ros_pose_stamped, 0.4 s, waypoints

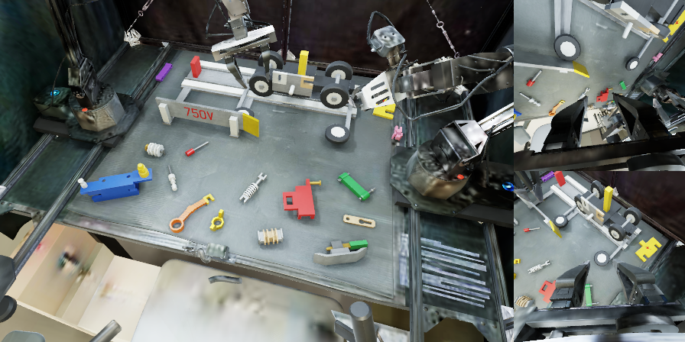R 56 -246 206, 51 49 -71, 70 -71 1, 45. L 67 8 195, -16 -35 -93, 37 -89 27, 48. Camera -563 -161 708, 57 15 -81, 25 -97 -1
right_pose: {position: {x: 0.0564, y: -0.2456, z: 0.2061}, orientation: {x: -0.854, y: -0.352, z: -0.356, w: 0.143}}
right_gripper: {position: 0.0448}
left_pose: {position: {x: 0.0667, y: 0.0081, z: 0.1955}, orientation: {x: 0.966, y: 0.172, z: -0.109, w: 0.159}}
left_gripper: {position: 0.0485}

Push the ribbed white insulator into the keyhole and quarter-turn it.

right_pose: {position: {x: 0.0545, y: -0.2432, z: 0.2093}, orientation: {x: -0.853, y: -0.353, z: -0.356, w: 0.146}}
left_pose: {position: {x: -0.0072, y: 0.0747, z: 0.1795}, orientation: {x: 0.983, y: -0.127, z: -0.055, w: 0.122}}
left_gripper: {position: 0.0489}
